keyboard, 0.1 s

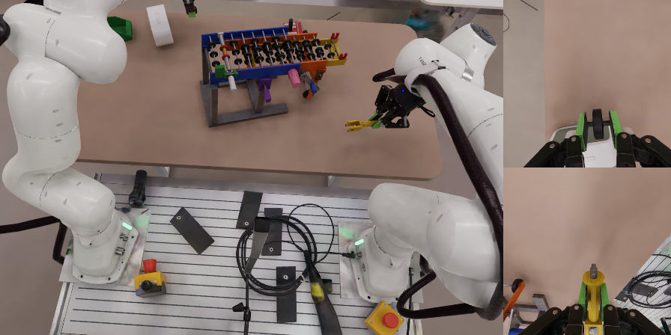R 360 897 534, -35 93 -6, 26 3 -97, 14. L -184 885 938, 3 100 1, 16 1 -99, 28. Camera 1010, 1 92 40, 100 -1 0

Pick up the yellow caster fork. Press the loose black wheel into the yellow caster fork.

R> a16 r15 w4 k1 e5 j2 x14 L> d15 r19 s15 l1 x27
